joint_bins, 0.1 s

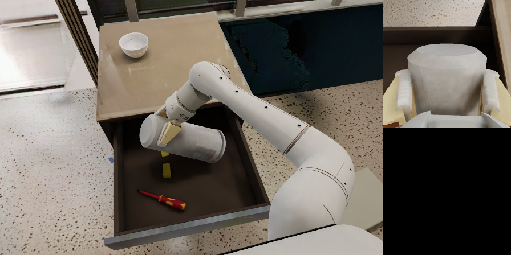R joints 2 30 33 62 19 71 -61, 609 61 21, 3 67 -75, 100 -4 0, 108. Camera 152 48 669, 56 -13 -82, -23 -97 0

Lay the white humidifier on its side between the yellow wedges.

136 126 124 131 119 129 136 102
